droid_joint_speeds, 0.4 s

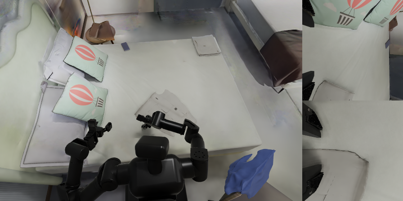R joints -54 -17 74 -88 -47 62 -13, 490 54 17, 44 30 -85, 84 -47 26, 56. L joints 28 47 48 -142 85 63 18, 408 358 279, 81 -15 -57, -16 -99 3, 82. Camera -92 15 1394, 51 -3 -86, -8 -100 -2

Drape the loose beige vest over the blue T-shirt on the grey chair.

[0.00, -0.01, 0.00, -0.02, 0.00, 0.01, 0.00, 0.93, 0.00, 0.00, 0.00, 0.00, 0.00, 0.00, 0.00, 0.00]
